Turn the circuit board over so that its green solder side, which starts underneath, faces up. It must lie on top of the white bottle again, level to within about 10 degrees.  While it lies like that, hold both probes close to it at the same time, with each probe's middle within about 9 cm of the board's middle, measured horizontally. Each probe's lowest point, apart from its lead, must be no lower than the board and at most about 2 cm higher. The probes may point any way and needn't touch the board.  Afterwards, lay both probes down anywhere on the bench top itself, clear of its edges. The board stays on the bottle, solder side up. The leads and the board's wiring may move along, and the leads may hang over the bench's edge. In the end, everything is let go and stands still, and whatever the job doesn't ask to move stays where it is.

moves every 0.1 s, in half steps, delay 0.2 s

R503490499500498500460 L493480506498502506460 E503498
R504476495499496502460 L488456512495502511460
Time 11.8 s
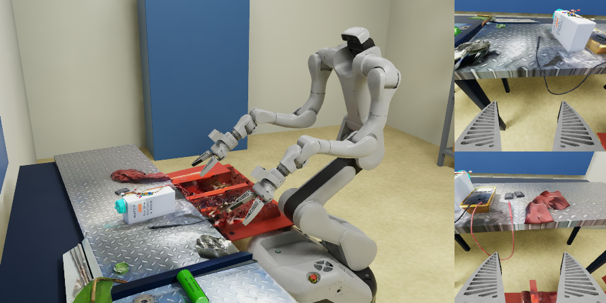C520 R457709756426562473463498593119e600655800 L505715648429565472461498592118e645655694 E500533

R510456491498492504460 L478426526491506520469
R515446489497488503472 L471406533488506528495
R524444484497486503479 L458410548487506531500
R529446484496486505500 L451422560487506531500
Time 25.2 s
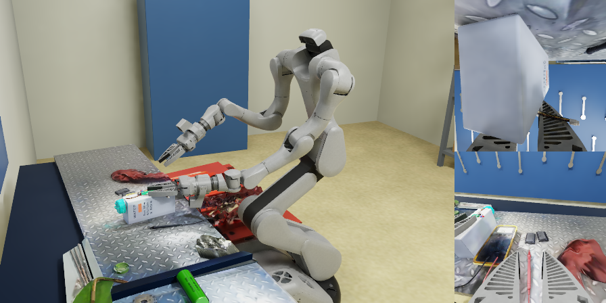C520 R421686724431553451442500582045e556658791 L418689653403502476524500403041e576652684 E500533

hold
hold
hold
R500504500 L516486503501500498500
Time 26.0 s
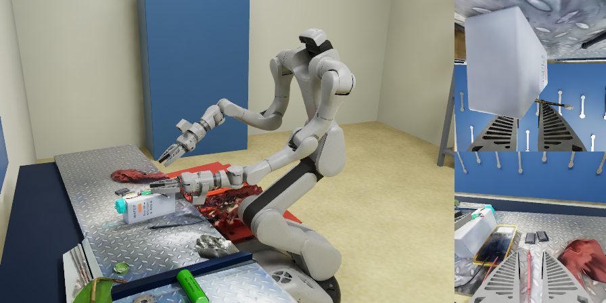C520 R421687724431553451442500582045e556658791 L422684655403505476523492403041e585655688 E500533

R497522497 L549500460408510457500e559510423
R496522498 L537510442398512455500
R498520499 L528506449399516456500
R496520500 L523502451399522457500
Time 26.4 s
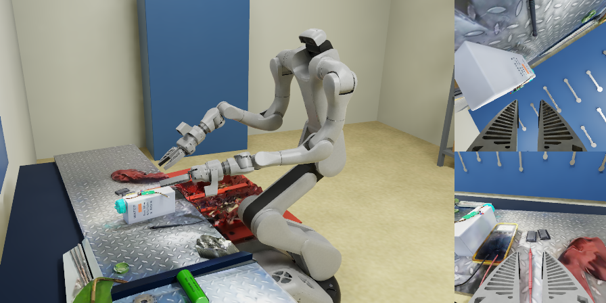C520 R421691723431553451442501581045e556658791 L432682650405519475506433426041e597657682 E500533

R496522500 L520500448399524457500
R496522500 L519504449401528456500e505472405
R497522501 L516506451403530457500e502464408
R496520500 L513520464404536455500
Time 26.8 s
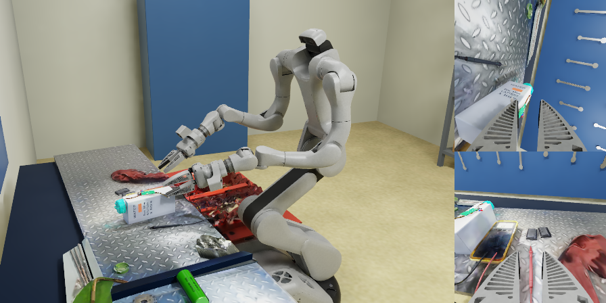C520 R421695722431553450442501581045e557658791 L437683642408530474472405489041e600653664 E500533

R496520500 L513528464404540455500
R496520500 L511538463406544456500
R496520500 L508548464406546456500
R496522498 L510554461408548457500e467438434
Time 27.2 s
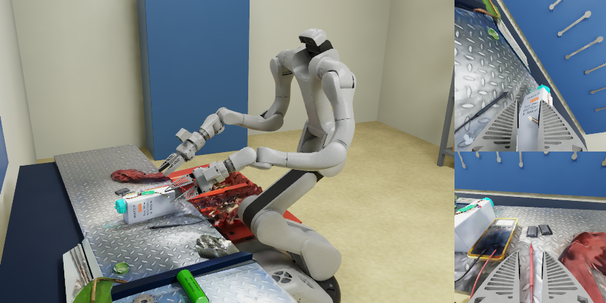C520 R421698722431553451442501581045e558658790 L439690638412541476453433557041e598644646 E500533

R496522500 L509552458409550458500e460440444
R497516501 L504540469433538468500
R497510501 L499518471457524480500
R497506501 L497502481480510491500
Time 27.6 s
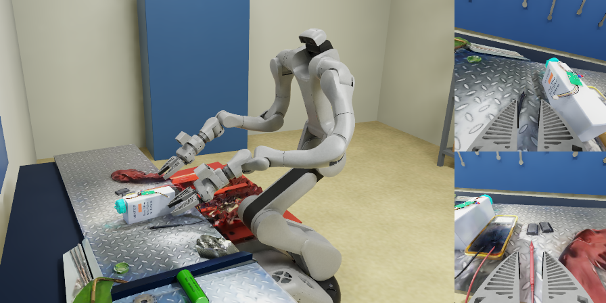C520 R420702721431553451442501582045e558658790 L442702634418552477468490594041e593633635 E500533

R497504503 L498498488493502497500
R497502503 L499498493
R497502503 L499498493
L499498493
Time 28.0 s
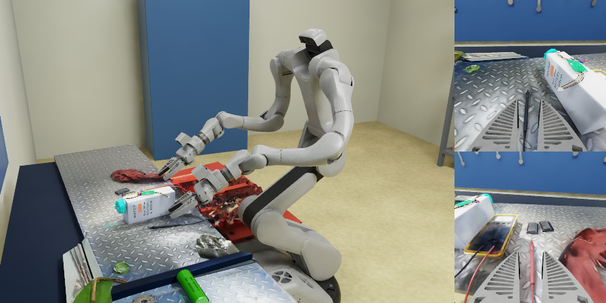C520 R420702721431553451442501582045e558658790 L441703633418553477472499596041e590630633 E500533

L498500495
L500500496
hold
hold
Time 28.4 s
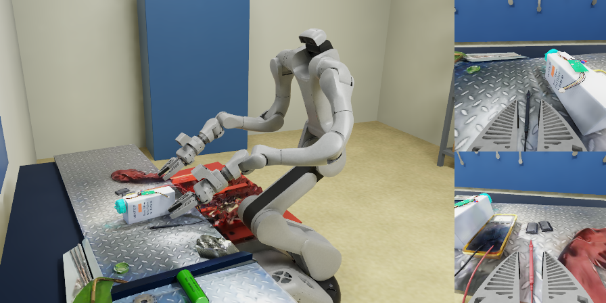C520 R420702721431553451442500582045e558658790 L441703632419553476472500596041e590630633 E500533

hold
R492508494 L491506496500502500500
R483514489 L482514492
R471522481 L468524489500504500500
R463528476 L458528487502506501500
R465530479 L462528486
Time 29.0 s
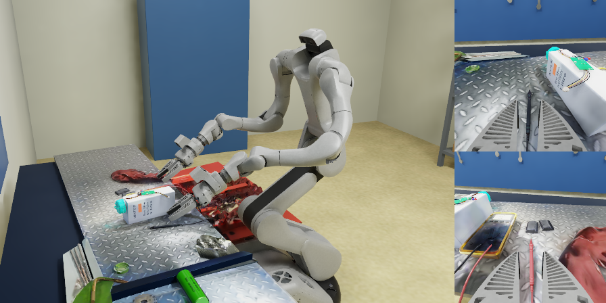C520 R418706719431554451442500582045e556658788 L439706631419554477473501596041e587630633 E500533

R472526484 L472526490
R482522490 L481522499
R488518493 L487518499
R493510495 L491510501
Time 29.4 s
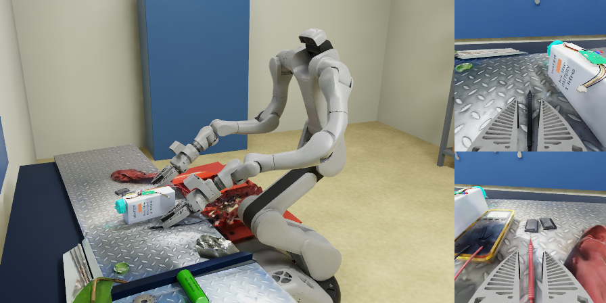C520 R413712716431554451442500582045e551657785 L434712628418554479475500597041e582631636 E500533

R495504496 L493504501
R496500498500500500491 L495500502499502502494
R498500499500500500491 L495500502499502502494
R498500499500500500460 L497500501500500500460
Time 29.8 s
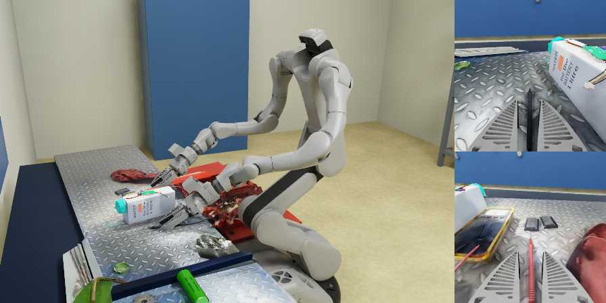C520 R412714716431553451442500582041e550657784 L433714628418553479475500597040e580631637 E500533

R498502499500500500465 L498500499502500501464
R499500497500498500485 L499500502502500501484
R501500498500498500493 L499500502502500501492
R500500500500500500493 L500500500500500500492
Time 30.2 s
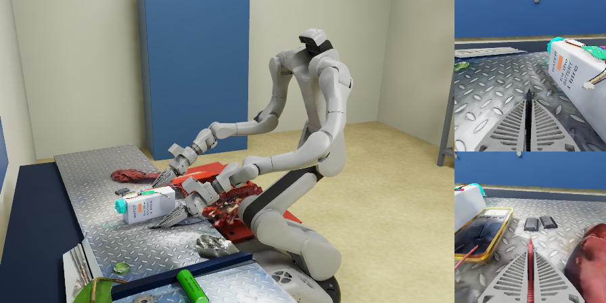C520 R412714716431553451442500582008e550657784 L432714628418553479476500597008e580631637 E500533

R500500500500500500493 L500500500500500500492
hold
R500478496 L499484502
R502454490501498498493 L498468504501502498492
R503418482503494497493 L500446504501504498492
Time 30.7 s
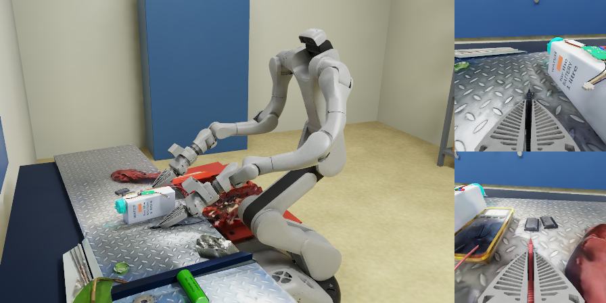C520 R412713716431554451442500582008e549656784 L432713629418553479476500597008e580630636 E500533

R503392477503492497493 L499430502499506497492
R505384463503492497493 L499420502499506497492
R508388449503490497493 L499420502500506496492
R515414422504486495493 L498422510500510494492
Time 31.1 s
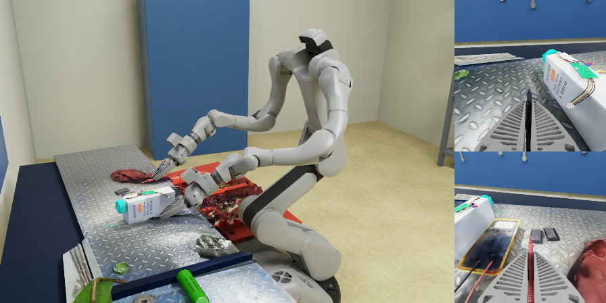C520 R413696711435557450439500579008e544655783 L432701630418555483479499598008e582626632 E500533

R519438404505484493493 L497422516499512493492
R522460390506484492493 L496430531499518491492e490468483
R521470387508484490493 L495442543499524487492e478464486
R522480386508486492493 L495464559500528485492
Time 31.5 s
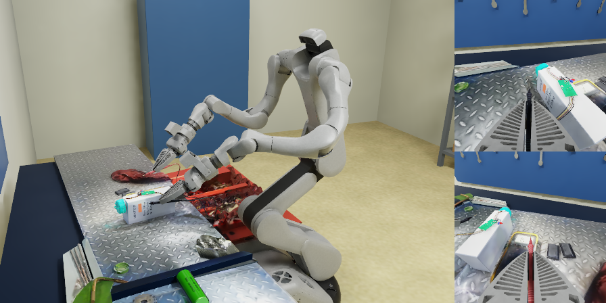C520 R418684694443562446431500572008e535650775 L432686634420559490487500599008e581619627 E500533

R519486387507488494493 L492472566500528485492
R516502409503494497493 L494496552500518489492
R512510431 L492508536500508496492
R508514456 L497520523
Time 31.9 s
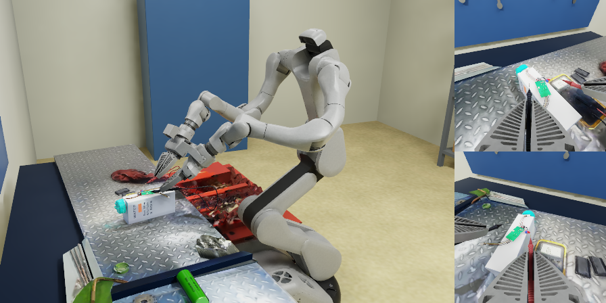C520 R423683672451568445425500566008e528643764 L431682646425566504505500600008e576614626 E500533

R506510470 L499516513
R499504487 L498508504
R498500495 L500506500
R496498500 L500504496
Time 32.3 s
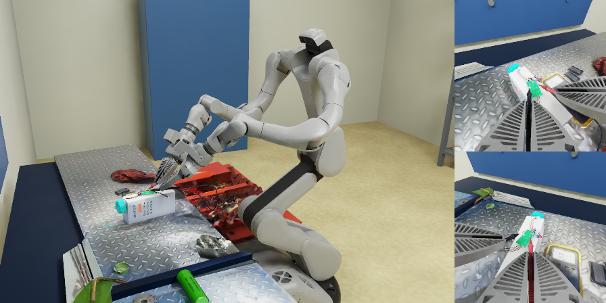C520 R425685666451567444425500566008e529641759 L431684650426567505506499600008e574614627 E500533

R496498500 L500504496
R496498500 L500504496
R496498500
hold
hold
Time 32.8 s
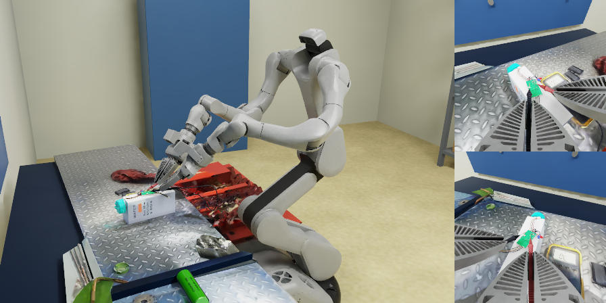C520 R424685666451567444425500566008e529641759 L431685650426567505506500600008e574614627 E500533

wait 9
R493490523 L503488488
R484478548 L503476477
R471480590497508501493 L504480454500486506492
R462490616494516504493 L505492437501474513492
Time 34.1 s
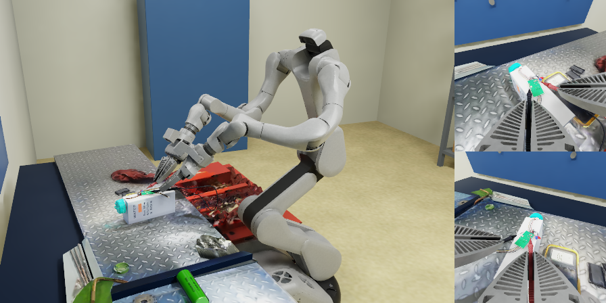C520 R422682670450567445425499566008e530643761 L431683647426567504505500600008e576615627 E500533

R466512627491524505493 L512526440502470516492
R468526628491528505493 L514544447500472515492
R467540625492530508493 L513568460499476513492
R465548624494532510493 L508580471500480511492
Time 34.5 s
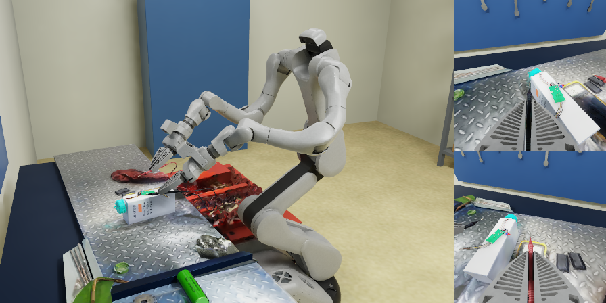C520 R413681694439562450436500577008e534648769 L432685634420559488486501599008e581620628 E500533

R479582597494528508493 L507594483502484505492
R486612574495524507493 L506596492500488504492e498550540
R496620546497518503493 L503580497501492503492e495540537
R499606532497512501493 L504572506504496502492
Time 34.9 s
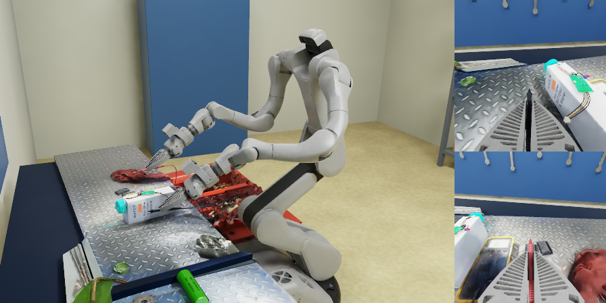C520 R406694714426554461453499588008e546653774 L432700628419553477474502597008e583629633 E500533

R502580516498506499493 L499548502
R503564514 L500540504
R504542506 L498524504
R502530505 L498516504
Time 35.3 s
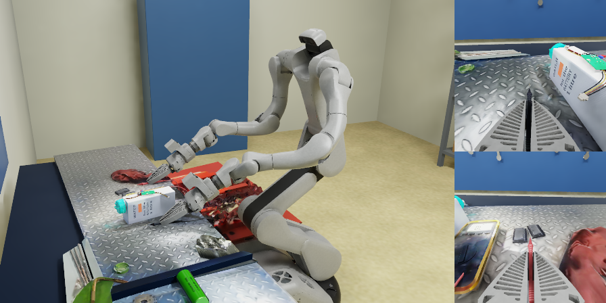C520 R406710717423553464458500591008e551654774 L433711628419553476472500596008e582633638 E500533

R502516505 L499506502
R500508504
R500504504
R500504504
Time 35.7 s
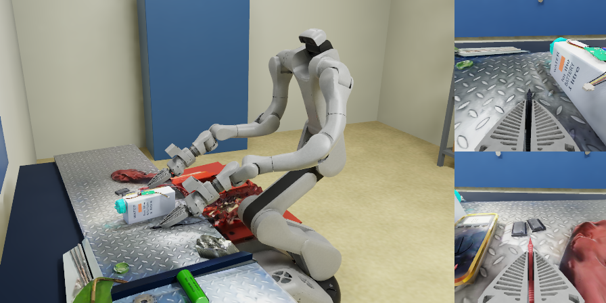C520 R406713717423553465458500591008e551655774 L433714628419553476472500596008e581634639 E500533

R500502504
R500502504
R501502503
hold
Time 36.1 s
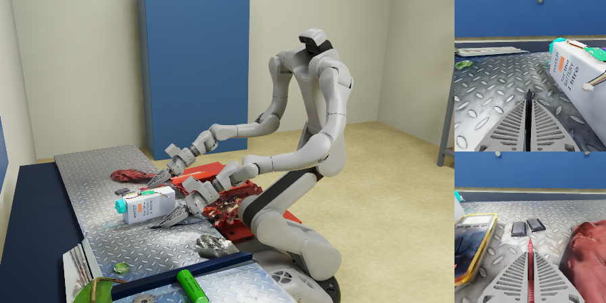C520 R406713718423553465458500591008e551655774 L433714628419553477472500596008e581634639 E500533

R502502501500502500529 L499500502500500500528
R502500501500502500529 L499500502500500500528
R501498498500500500523 L500498500500500500523
R499496497 L500496500
R510480502 L510482502
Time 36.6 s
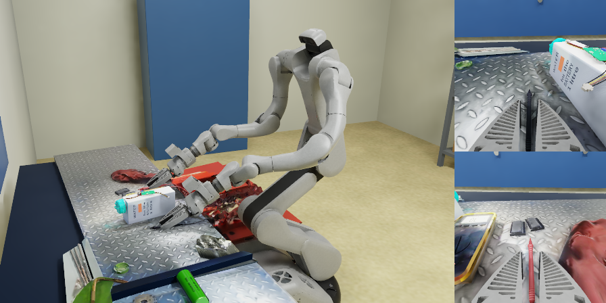C520 R406713718423553465459500591035e552655774 L433713629419553477472500596034e582634639 E500533

R517464505 L520468504
R532442511 L536446508
R541426515 L546430510
R536440513 L539444510
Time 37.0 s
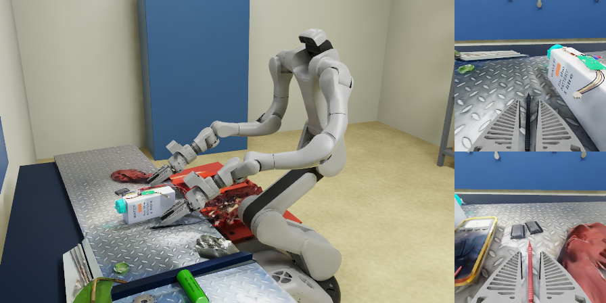C520 R409706720423553466459500591036e554655775 L435706629418553477472500596034e585633637 E500533

R525462508 L529470508
R514484504 L516492503
R504496500 L506500500
L504504500
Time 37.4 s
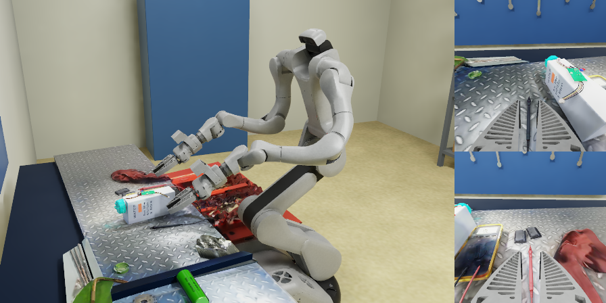C520 R413697722423553465459500591036e558656777 L441697631418553477473500596034e591631633 E500533

L503502499
L503504499
L503504499
hold
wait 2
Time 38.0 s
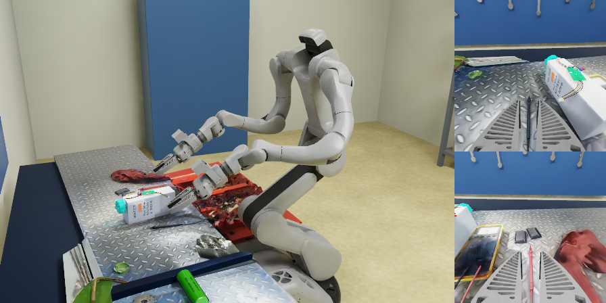C520 R414697722423553465459500591036e558656777 L441697631419553477473500596034e592631633 E500533

hold
hold
hold
hold
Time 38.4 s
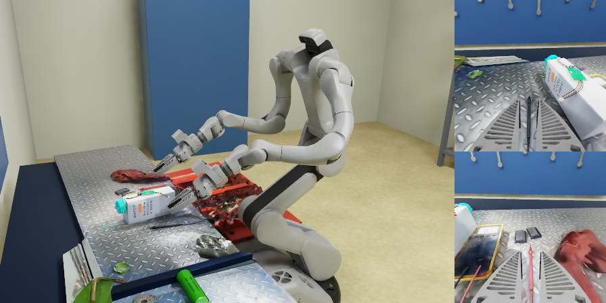C520 R414697722423553465459500591036e558656777 L441697631419553477472500596034e592631633 E500533

hold
hold
hold
hold
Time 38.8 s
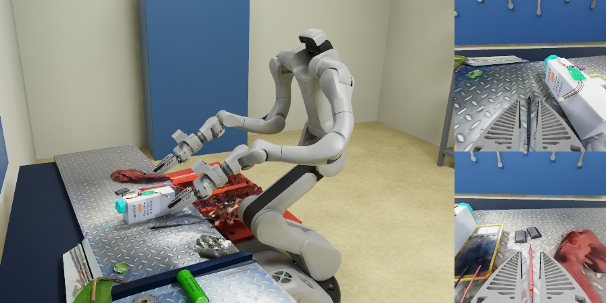C520 R414697722423553465459500591036e558656777 L441697631419553477472500596034e592631633 E500533

hold
hold
hold
hold
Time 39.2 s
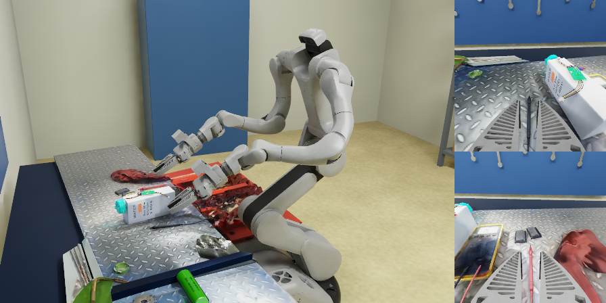C520 R414697722423553465459500591036e558656777 L441697631419553477472500596034e592631633 E500533

done
